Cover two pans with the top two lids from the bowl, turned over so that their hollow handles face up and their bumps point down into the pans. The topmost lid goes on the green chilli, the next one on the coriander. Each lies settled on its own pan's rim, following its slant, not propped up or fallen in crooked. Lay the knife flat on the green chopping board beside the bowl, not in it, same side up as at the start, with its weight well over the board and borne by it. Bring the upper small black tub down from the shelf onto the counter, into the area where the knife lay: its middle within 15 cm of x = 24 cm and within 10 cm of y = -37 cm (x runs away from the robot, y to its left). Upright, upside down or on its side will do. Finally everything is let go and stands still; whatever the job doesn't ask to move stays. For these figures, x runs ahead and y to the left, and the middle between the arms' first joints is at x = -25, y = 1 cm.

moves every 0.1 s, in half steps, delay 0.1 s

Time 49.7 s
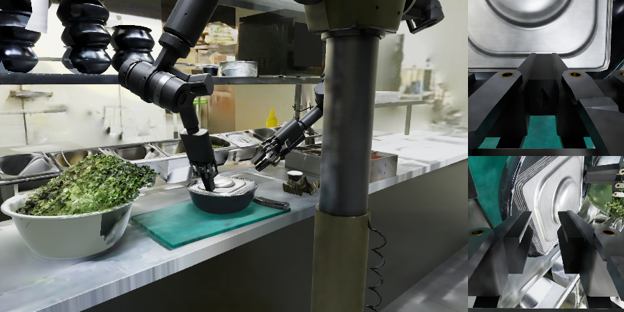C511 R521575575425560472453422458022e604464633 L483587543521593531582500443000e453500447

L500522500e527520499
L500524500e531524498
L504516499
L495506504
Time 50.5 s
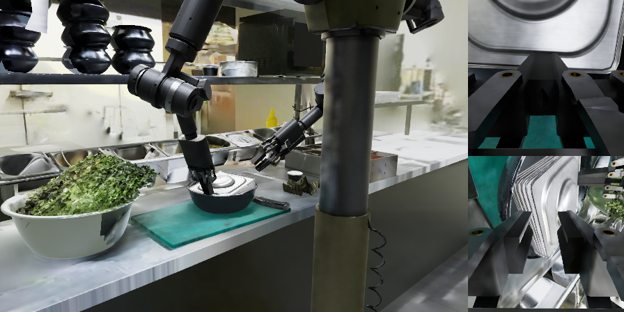C511 R521575575425560472453422458022e604464633 L481591545522592531582500443000e456503448

L489502506
L493500504
L493500504
L491502503
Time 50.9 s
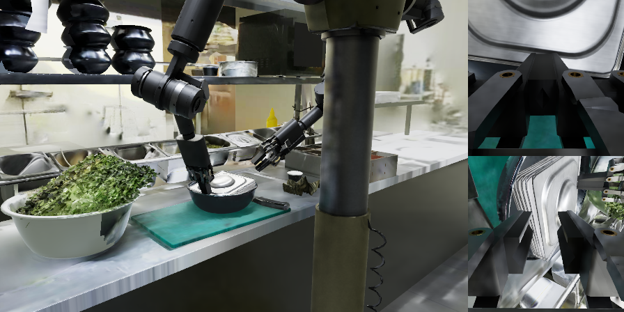C511 R521575575425560472453422458022e604464633 L480591546522592531582500443000e457504449

L491502503
L493500504
L493500504
L494502502
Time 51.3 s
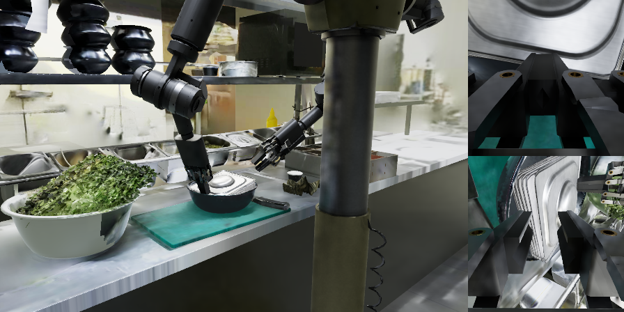C511 R521575575425560472453422458022e604464633 L478591547522592531582500443000e457503450

L494502502
L494500502
L494500502
L494502502
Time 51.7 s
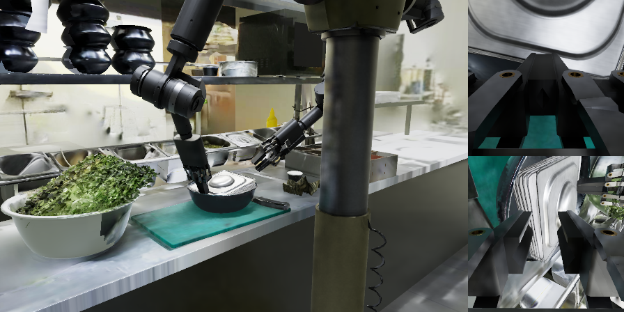C511 R521575575425560472453422458022e604464633 L478591548522592531582500443000e457503451

L494502502
L494500502
L494500502
L494502502
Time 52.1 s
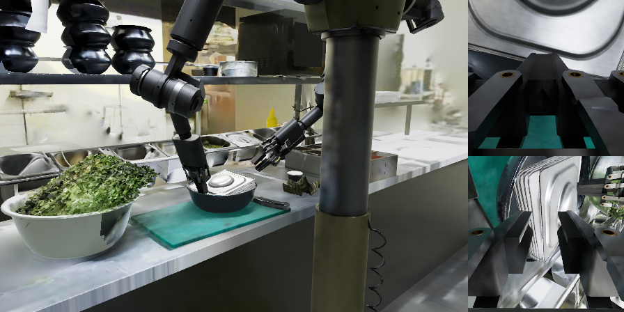C511 R521575575425560472453422458022e604464633 L477591548522592531582500443000e456503451

L494502502
L495500504
L497500503
hold
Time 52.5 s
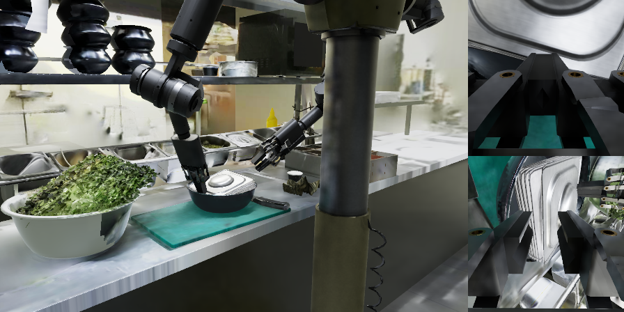C511 R521575575425560472453422458022e604464633 L476591549522592531582500443000e456503452

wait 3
R491502503
R481506506
R479508507501502502500
R482506504
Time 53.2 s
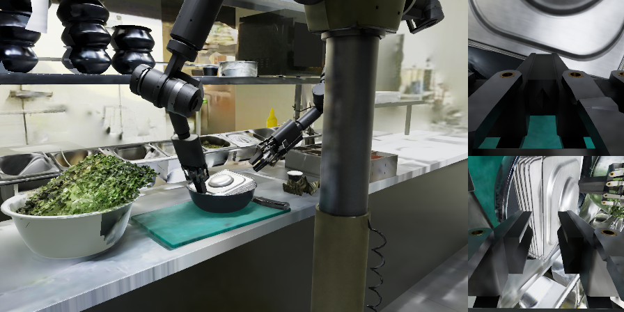C511 R518576576425560473453422458022e604464632 L476591549522592531582500443000e456503452

R486506503
R486504503
R488504502e511514503
R491504503e514516504
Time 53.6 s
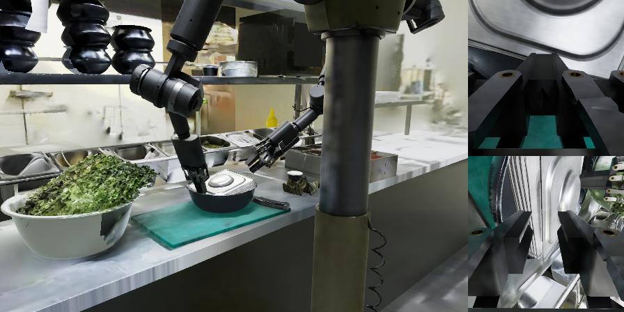C511 R514577576424559473454422458022e603466631 L476591549522592531582500443000e456503452

R492506503498502501500
R491504505
R492504503
R492504503
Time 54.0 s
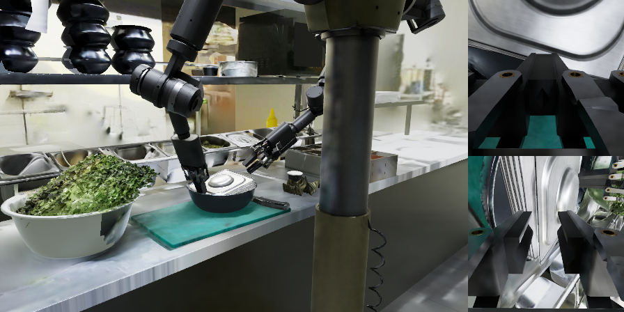C511 R512577577424559473454422458022e605468631 L476591549522592531582500443000e456503452

R494502500
R494502502501502502500
R494502502
R494502502
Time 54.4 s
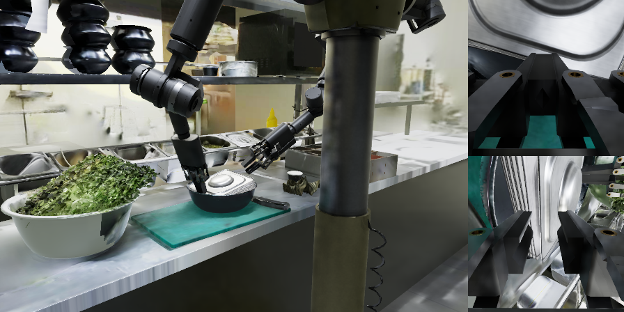C511 R512578578423559474454422459022e605469631 L476591549522592531582500443000e456503452

R494502502
R496502501
R496502501e509510503
R496502501e511510503
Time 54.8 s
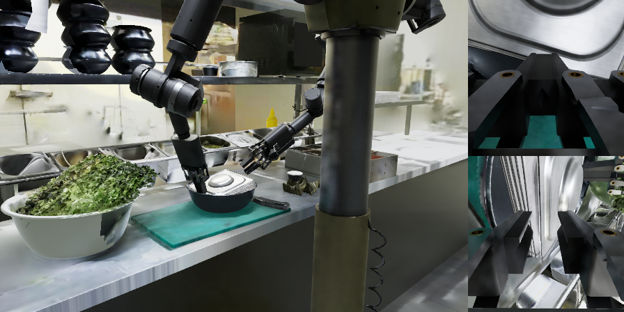C511 R510578578423558474454421458022e605470630 L476591549522592531582500443000e456503452

R496502499
R496502501
R496502499
R496502499
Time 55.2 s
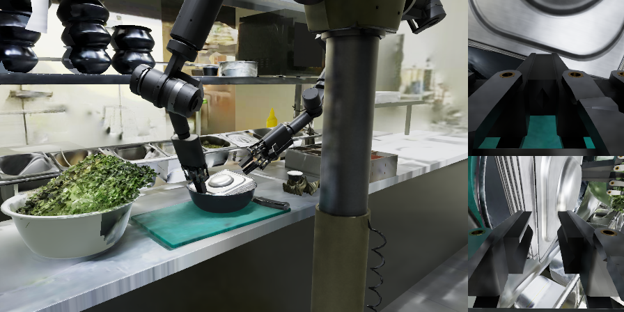C511 R509579578423558474454421458022e606471630 L476591549522592531582500443000e456503452

R496500501
R496500501
hold
Re509508501
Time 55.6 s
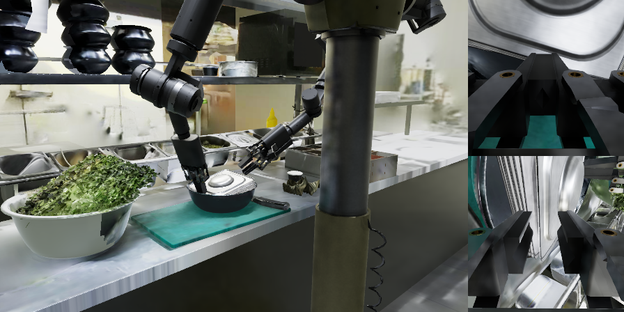C511 R509579579423559474454422459022e606471630 L476591549522592531582500443000e456503452

Re509508501
hold
hold
hold
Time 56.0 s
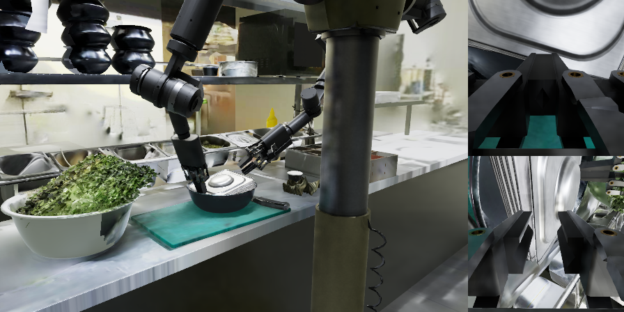C511 R508579578423558474454421459022e607472630 L476591549522592531582500443000e456503452

hold
R499504498501502502500
R499508496
R501510496499502503500
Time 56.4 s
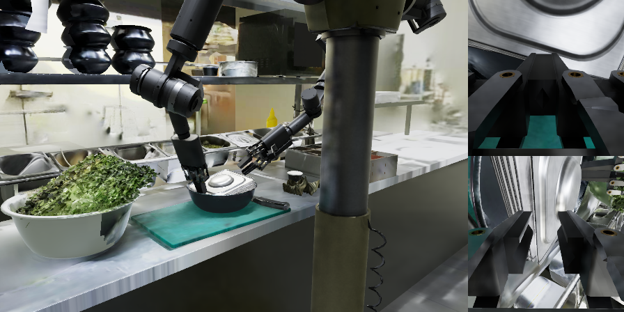C511 R508579577423558474454421459022e607473630 L476591549522592531582500443000e456503452

R499506496e512518498
R498504494
R495502497
R497502497
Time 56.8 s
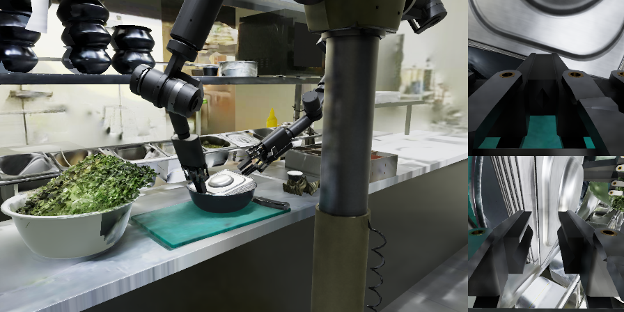C511 R508581577422557475455420459022e608476629 L476591549522592531582500443000e456503452

R497500497
R497500497498498501500
R495500497e513514500
R497502497499500503500
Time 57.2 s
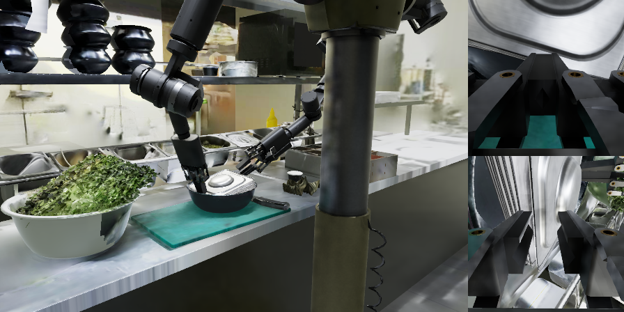C511 R507580576422556474456420459022e609477628 L476591549522592531582500443000e456503452

hold
R499500498
R497498497499500503500
R495498497
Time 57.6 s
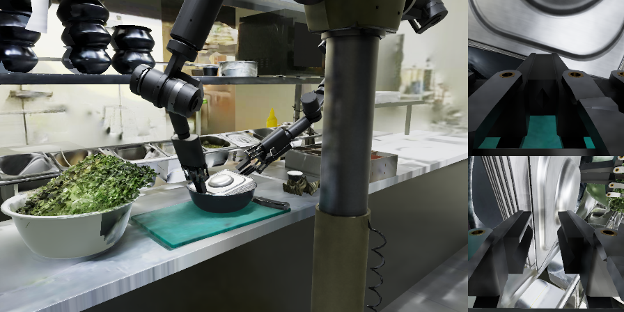C511 R506581576421555474457419460022e611479628 L476591549522592531582500443000e456503452

R497500497499500503500
R495498497
R497498497496500501500
R497498499
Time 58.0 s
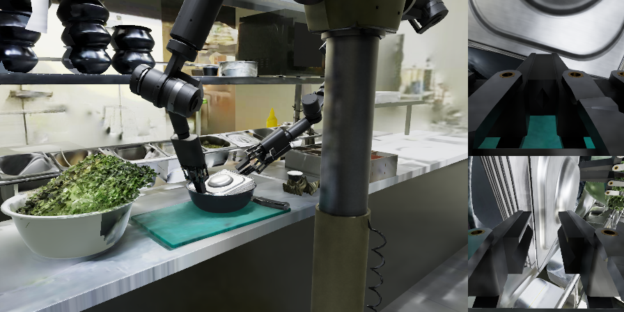C511 R505580575420553473458418462023e612481628 L475591549522593531582500443000e456503452

R497500497
hold
hold
hold
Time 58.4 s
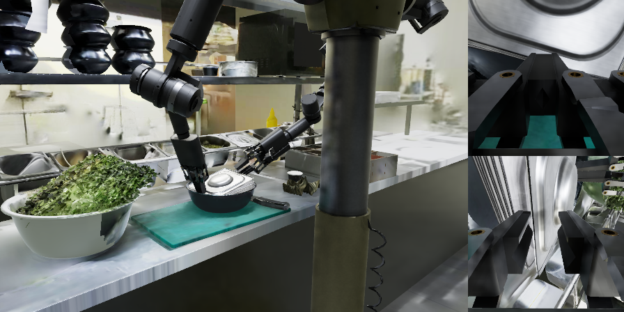C511 R505580575420553473458418462023e614483627 L475591549522593531582500443000e456502452

hold
R497496492494498508500
R492490484489498516500
R493490485491498516500 L499498498
R492494494494500513500 L500498500
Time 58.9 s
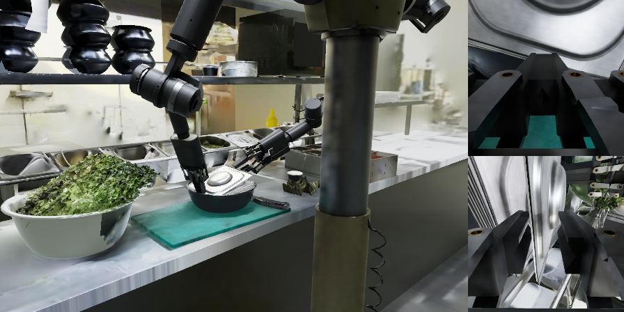C511 R503578573416545469465413467023e622491625 L475591549521593531582500443000e456502452

R494496496497498509500
R496492489502494506477e482490502 L500496500
R496492495503498501477 L499494498
R498496501500500500487 L500492500
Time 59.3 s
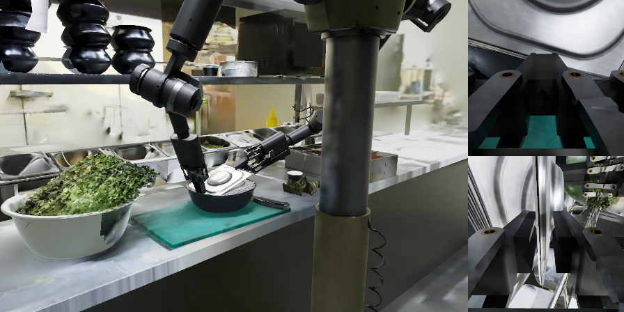C511 R502577572415541468469410469003e626496622 L475591549521593531582500443000e456502452

L500492500
R513476513500504500500 L489468499
R515466512 L487472500
R523450524493508498498e505452558 L481462500
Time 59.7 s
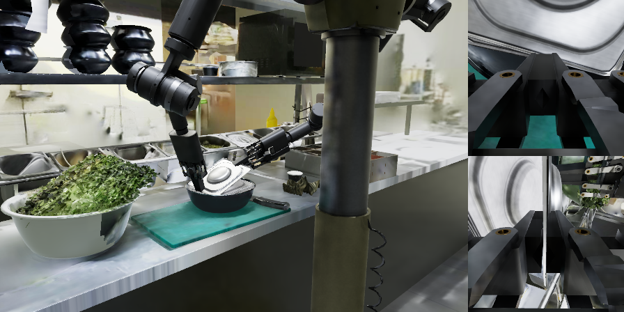C511 R504573573414540469469410469002e628494625 L472586549520593532582501443000e453500451

R519444532489520499498 L475446496
R513452540487532498498 L470436498
R512458536487534498498 L470438498
R513460532487534498498 L470438498
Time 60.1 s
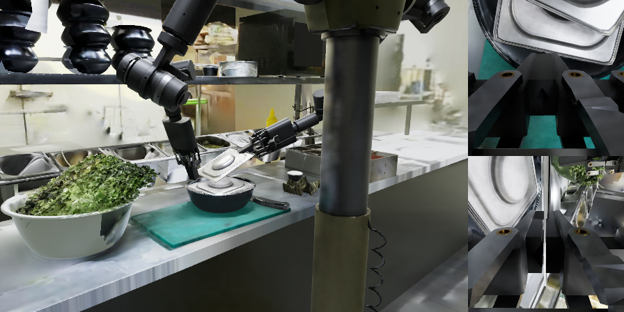C511 R507564579410539480465409481002e628487632 L469577548521593531582500443000e449497451

R511458534487534498498 L472438497
R511458534487534498498 L472438497
R511458534487534500498 L472438497
R513456532487534500498 L472438497
